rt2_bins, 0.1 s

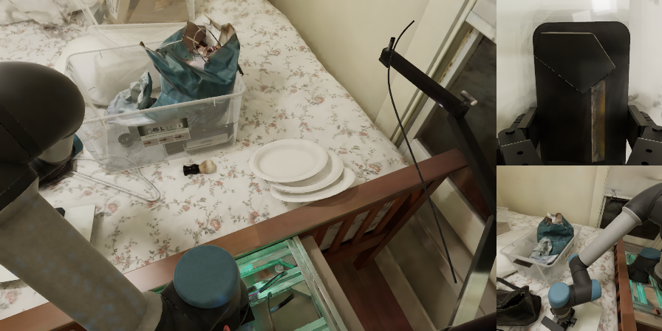R 419 409 55, -4 1 -100, 98 -21 -4, 57. Camera -200 -1 881, 55 -22 -80, -37 -93 0

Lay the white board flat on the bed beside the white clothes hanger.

0 128 128 127 128 128 128 201
